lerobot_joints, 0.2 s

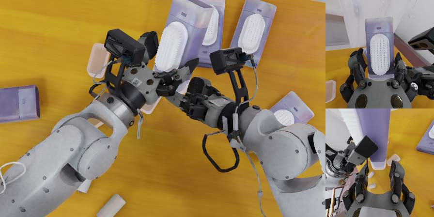R joints -60 -64 55 -98 -15 4 47, 453 25 174, 36 83 -42, 50 -56 -67, 61. L joints 75 -69 -57 -104 52 10 -9, 515 47 221, 88 -47 -9, -43 -86 29, 84. Camera 215 5 996, 23 5 -97, 22 -98 0
{"right_j1.pos": -59.7, "right_j2.pos": -64.2, "right_j3.pos": 55.0, "right_j4.pos": -98.3, "right_j5.pos": -15.4, "right_j6.pos": 3.8, "right_j7.pos": 47.4, "right_grip.pos": 51, "left_j1.pos": 74.7, "left_j2.pos": -69.5, "left_j3.pos": -56.8, "left_j4.pos": -104.0, "left_j5.pos": 52.3, "left_j6.pos": 10.4, "left_j7.pos": -8.6, "left_grip.pos": 69}

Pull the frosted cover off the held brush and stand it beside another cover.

{"right_j1.pos": -58.4, "right_j2.pos": -66.3, "right_j3.pos": 53.7, "right_j4.pos": -95.7, "right_j5.pos": -16.4, "right_j6.pos": 3.6, "right_j7.pos": 46.7, "right_grip.pos": 17, "left_j1.pos": 74.7, "left_j2.pos": -69.5, "left_j3.pos": -56.8, "left_j4.pos": -104.0, "left_j5.pos": 52.3, "left_j6.pos": 10.4, "left_j7.pos": -8.6, "left_grip.pos": 36}
